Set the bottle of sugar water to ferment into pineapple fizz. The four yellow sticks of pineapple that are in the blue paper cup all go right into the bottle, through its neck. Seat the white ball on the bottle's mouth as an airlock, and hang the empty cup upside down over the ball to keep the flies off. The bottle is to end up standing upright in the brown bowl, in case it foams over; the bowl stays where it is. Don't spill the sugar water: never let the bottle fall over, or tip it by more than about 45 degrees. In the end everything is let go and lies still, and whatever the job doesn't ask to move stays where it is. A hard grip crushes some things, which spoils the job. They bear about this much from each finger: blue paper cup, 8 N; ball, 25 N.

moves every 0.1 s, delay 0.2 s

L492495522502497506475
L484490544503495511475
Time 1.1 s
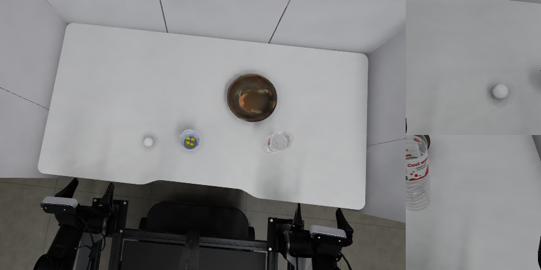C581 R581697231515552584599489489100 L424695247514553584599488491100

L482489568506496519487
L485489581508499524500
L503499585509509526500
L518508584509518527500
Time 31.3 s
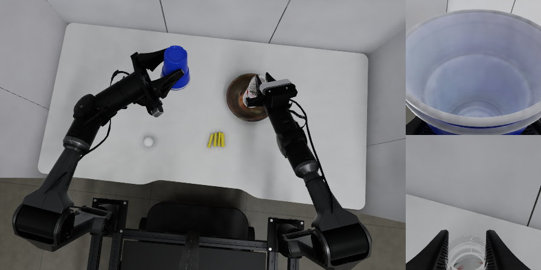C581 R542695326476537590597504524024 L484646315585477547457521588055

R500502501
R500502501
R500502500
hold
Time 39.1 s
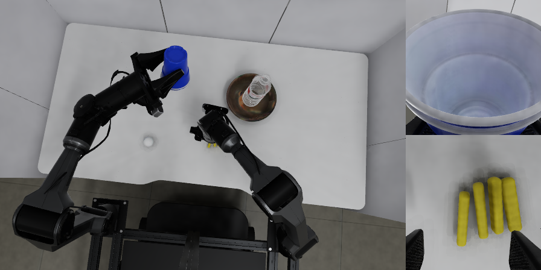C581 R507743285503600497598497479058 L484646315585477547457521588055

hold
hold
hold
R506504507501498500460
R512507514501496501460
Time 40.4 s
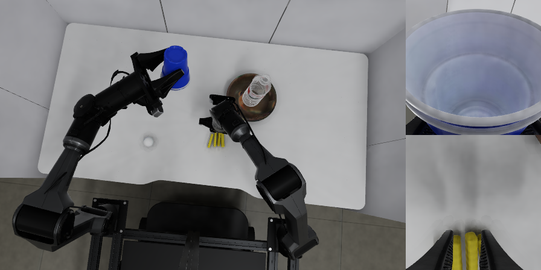C581 R514747295500600499599499488017 L484646315585477547457521588055

R504518499
R505514497
R504510490
R502509484
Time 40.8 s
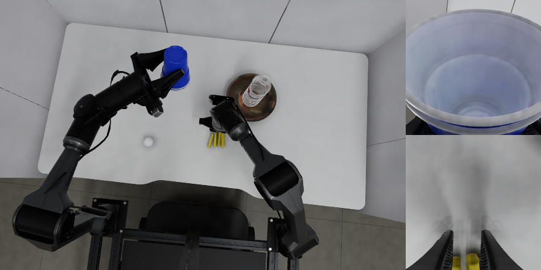C581 R514752297500600500599500489017 L484646315585477547457521588055

R501508480
R499505480
R499503485
R501503491
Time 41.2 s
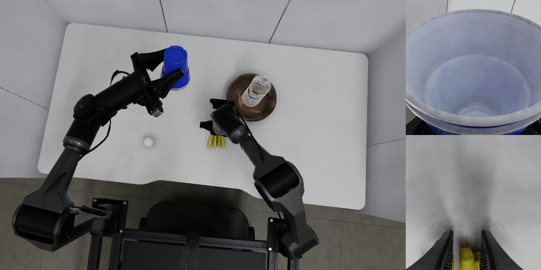C581 R515754293500600499599499489017 L484646315585477547457521588055

R502503495500499499489
R502503496500499499489
R502503496
R502503496
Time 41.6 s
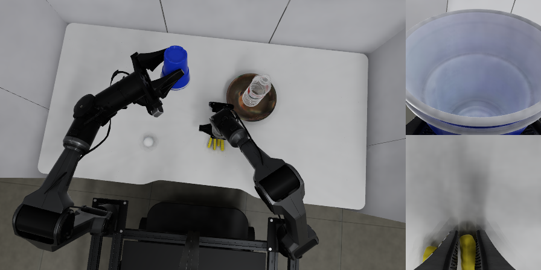C581 R514754291500600499599500490010 L484646315585477547457521588055

R502503497
R502502497
R504488498
R507474497
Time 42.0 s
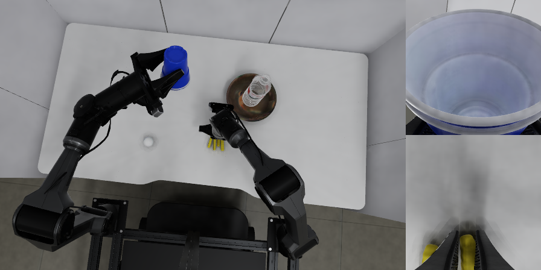C581 R514754290500600499599500490010 L484646315585477547457521588055

R517453497503497502490
R528437495507495504490
R541430493513492505504
R549430492517490505500
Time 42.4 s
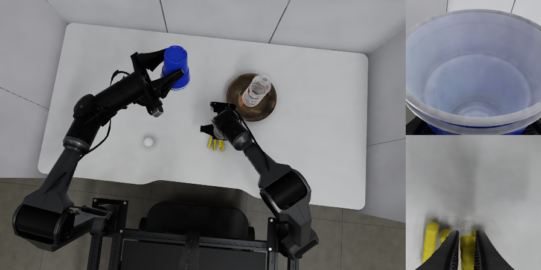C581 R516745289499600502600502492010 L484646315585477547457521588055

R550430501523487505490
R547428512528486505490
R538427530531487503504
R531427542532488500500
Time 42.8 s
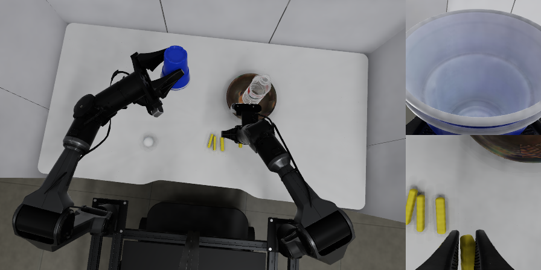C581 R531721287491597520600509504010 L484646315585477547457521588055

R525429550531491498490
R522427555530492497490
R518436547526495497504
R516446538521496497500
